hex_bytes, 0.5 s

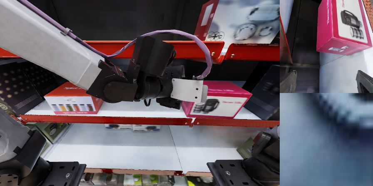R 538 -55 471, -36 7 93, 1 -100 8, 70. L 145 152 282, 79 29 54, -4 90 -43, 74. Camera 691, 0 53 85, 100 -1 0

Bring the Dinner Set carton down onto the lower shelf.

92382A9158388D681836F85B62C5A68627E683140C
